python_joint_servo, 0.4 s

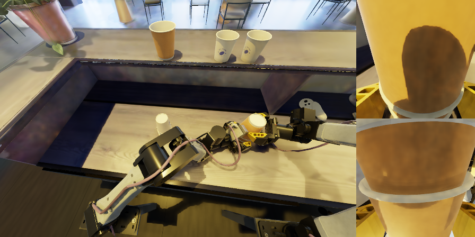R joints -12 110 55 -16 -81 109, 359 -223 103, 26 95 -15, -96 27 1, 76. L joints -52 148 83 59 17 2, 355 -216 32, 36 -93 -11, -93 -37 0, 84. Camera 81 50 567, 54 7 -84, 8 -100 -4
right.servo_j([-0.217, 1.927, 0.958, -0.281, -1.413, 1.906])
right.gripper.move(0.076)
left.servo_j([-0.904, 2.588, 1.451, 1.026, 0.293, 0.031])
left.gripper.move(0.084)

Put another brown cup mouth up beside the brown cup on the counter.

right.servo_j([-0.218, 1.874, 1.018, -0.479, -1.442, 1.846])
right.gripper.move(0.073)
left.servo_j([-0.910, 2.620, 1.454, 1.041, 0.278, 0.029])
left.gripper.move(0.081)
